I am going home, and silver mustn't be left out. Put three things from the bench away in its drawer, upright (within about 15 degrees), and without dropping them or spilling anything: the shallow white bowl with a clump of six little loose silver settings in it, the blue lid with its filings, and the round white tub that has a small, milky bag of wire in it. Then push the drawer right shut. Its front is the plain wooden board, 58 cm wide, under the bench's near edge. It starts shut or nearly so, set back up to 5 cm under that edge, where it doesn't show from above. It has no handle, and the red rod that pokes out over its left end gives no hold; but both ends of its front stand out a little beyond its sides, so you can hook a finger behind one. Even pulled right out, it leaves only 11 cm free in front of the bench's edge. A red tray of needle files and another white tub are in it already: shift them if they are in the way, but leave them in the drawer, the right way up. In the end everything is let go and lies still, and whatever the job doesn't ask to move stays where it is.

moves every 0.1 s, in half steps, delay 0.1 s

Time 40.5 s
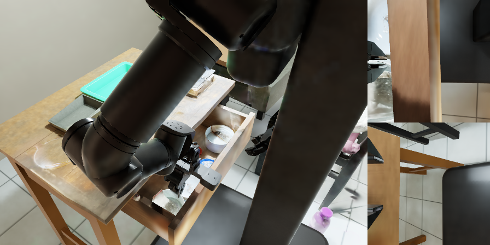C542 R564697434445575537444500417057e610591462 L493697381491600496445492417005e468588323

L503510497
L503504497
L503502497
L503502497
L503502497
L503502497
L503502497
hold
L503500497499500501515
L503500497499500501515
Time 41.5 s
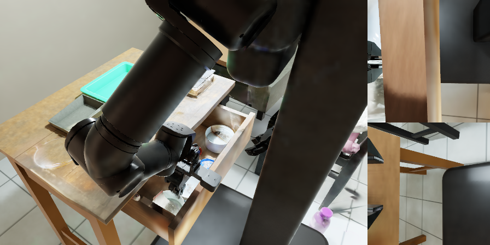C542 R564697434445575537444500417057e610591462 L493699381491600496445492417005e468588323

L501480499500500500512
L497460503
L496432504501500501511
L497416506501500501511
L500402506503498500540
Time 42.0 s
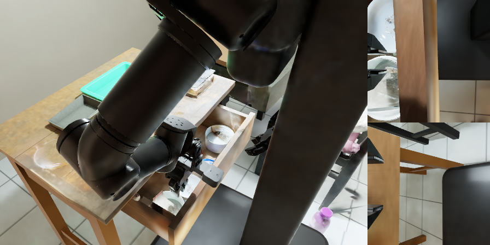C542 R564697434445575537444500417057e610591462 L494690379491599495445491417023e467585320

L500394506503498500540
L500392506503500500540
L500392506503500500540
L498434507503500500540
L498476507503500500528
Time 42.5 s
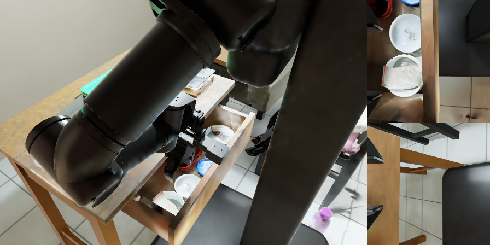C542 R564697434445575537444500417057e610591462 L495666379491600495445491417087e462577312

L496496501501500501513
L496496501
L497496503
L499496501
L499498501
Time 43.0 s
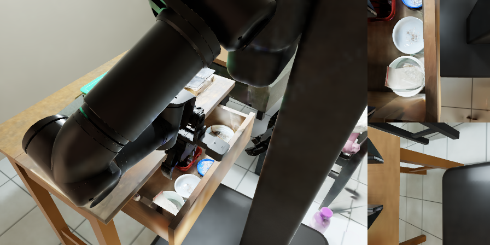C542 R564697434445575537444500417057e610591462 L495664379491600496445492417108e462576312

L497498500
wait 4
R493500504
R488502508501500501500
R477500516
R471500522
R458500528
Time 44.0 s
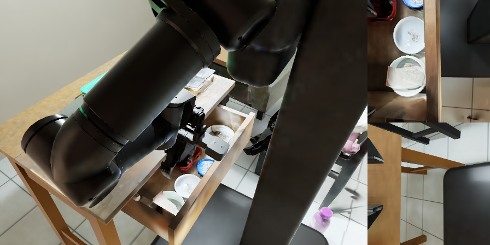C542 R561697435445575537444500417057e609592463 L495664379491599496445492417108e462576311

R453500532
R442498540
R427496551
R439494543503502506500
R439494543503502506500
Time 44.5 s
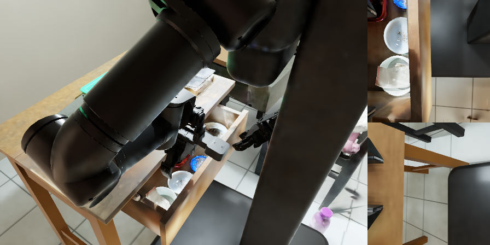C542 R551698442445576536445500417057e605591468 L495664379491599496445492417108e462576311

R439498543
R442496540
R433492548
R427494551
R437494544
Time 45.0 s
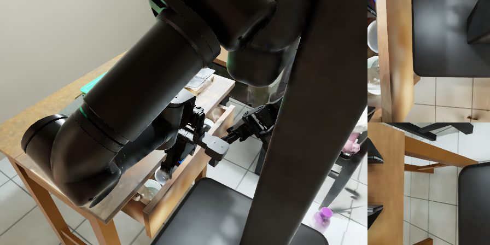C542 R539698450445576536445500417058e601591473 L495664379491599496445492417108e462576311

R434492547
R437494544
R440494542
R458492531
R465492527
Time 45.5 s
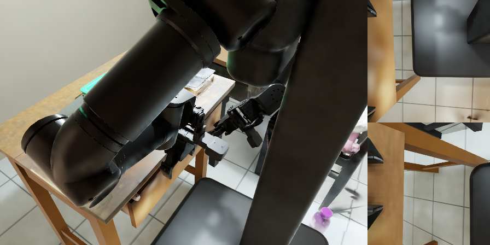C542 R527698458445575536445500417058e596591477 L495664379491599496445492417108e462576311

R468496521
R467494523
R467492523
R471494522e497500500
R475494517e499500499
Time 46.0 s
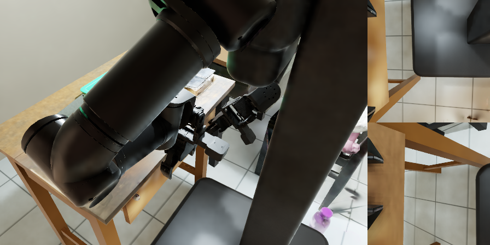C542 R522698461445575536445500417058e593591478 L495664379491599496445492417108e462576311

R480494513
R483496511
R481496512
R478494515
R481494515
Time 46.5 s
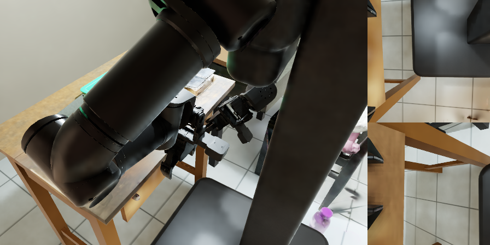C542 R520698463445575536445500417058e593591478 L495664379491599496445492417108e462576311

R485494511
R485494511
R485494511
R485494511
R487492512
R487492512
R485492511
R485492511
R494484505503500503511
R503474500503500503511
R523458487500500503528
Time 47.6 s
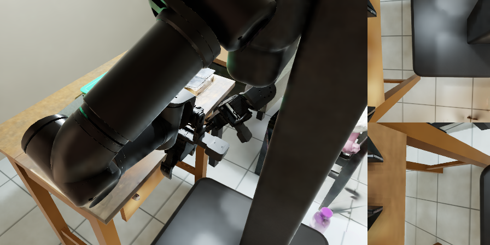C542 R519695463444574537445500417066e594590479 L495664379491599496445492417108e462576311

R542452472500500500522
R552450465499500499534
R551448464497500500523
R533470480500500500515
R513492491
